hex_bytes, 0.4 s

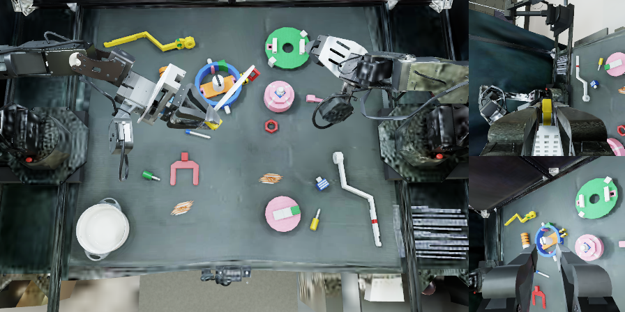R 160 709 394, -50 67 54, 77 63 -6, 21. L -36 615 211, 85 39 -36, -44 89 -7, 10. Camera 990, 0 97 24, 100 0 0

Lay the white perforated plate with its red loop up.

6F46907429937EA4CFB51800800800800800800FFF
